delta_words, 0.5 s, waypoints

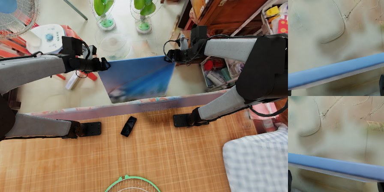R 201 550 357, -41 86 31, 91 36 19, 98. L -233 548 294, 30 87 40, 94 -33 1, 98. Camera 920, 4 98 21, 100 -4 0

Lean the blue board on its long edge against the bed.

R left 19 up 44 near 63 tipaway 10 ccw 6 tipleft 10 L right 38 up 48 near 46 tipaway 14 cw 6 tipright 5
